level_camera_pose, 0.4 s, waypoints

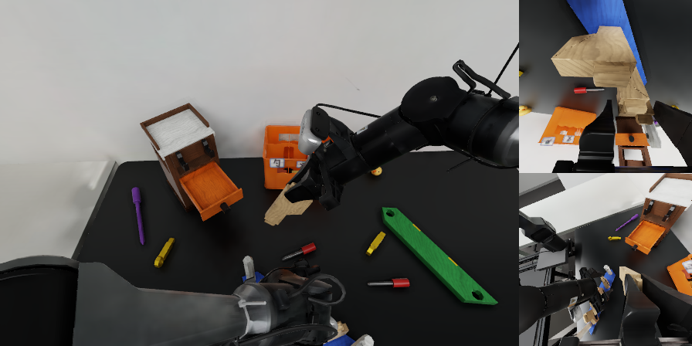R 39 360 270, -73 68 -1, 19 21 96, 13. L 6 534 189, -16 87 47, -94 1 -33, 65. Camera 628, -3 76 65, 100 4 0
R510590317427568499519521596013 L502634297484587547406501467065

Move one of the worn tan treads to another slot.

R510590318427568499519521596007 L501634297485587547405501467053
